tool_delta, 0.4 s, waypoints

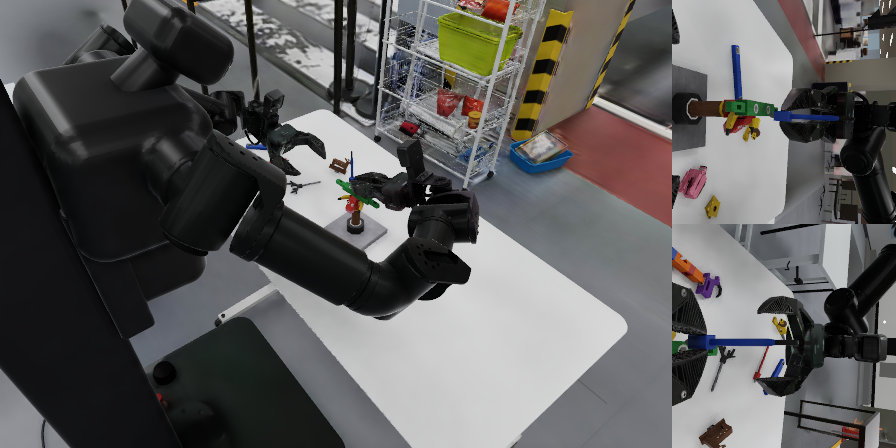R 57 744 938, -70 32 64, 67 -3 74, 11. L -39 786 1036, 72 23 -66, -68 -1 -74, 94. Camera 924, 1 69 73, 100 -1 0

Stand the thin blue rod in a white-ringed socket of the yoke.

R493508510497504504489 L500500500500500500500
